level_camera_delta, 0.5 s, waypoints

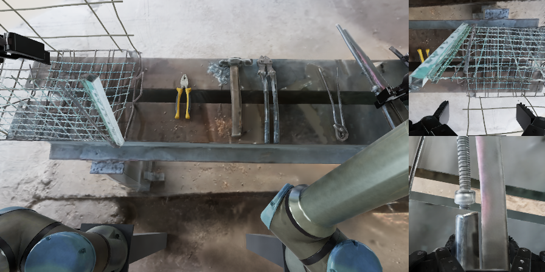R 628 697 403, 0 100 0, 99 0 15, 67. L -351 350 308, 2 89 45, -100 0 4, 88. Camera 763, -1 93 38, 100 1 0

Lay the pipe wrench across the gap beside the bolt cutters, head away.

R425500535501434499461 L500500500500500500501
